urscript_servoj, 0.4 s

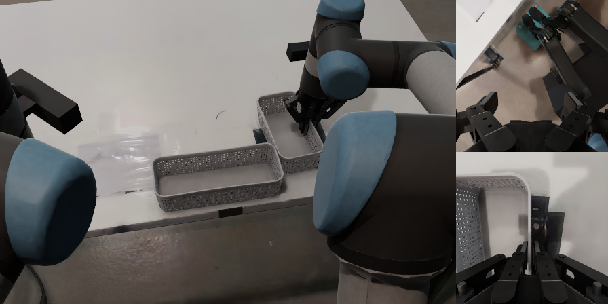R joints -187 -55 80 -113 -85 -18, 707 -180 39, -1 9 -100, 19 -98 -9, 8. L joints -205 -116 106 -81 -90 17, 331 245 307, 1 -1 -100, -66 -75 0, 85. Camera -46 35 849, 65 -4 -76, -7 -100 0
servoj([-3.2626, -0.9629, 1.3939, -1.9789, -1.4865, -0.3127]) # right
rq_move(231) # right
servoj([-3.5762, -2.0268, 1.8480, -1.4075, -1.5704, 0.2923]) # left
rq_move(0) # left

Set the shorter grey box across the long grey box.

servoj([-3.2609, -0.9712, 1.3752, -1.9432, -1.4874, -0.3110]) # right
rq_move(255) # right
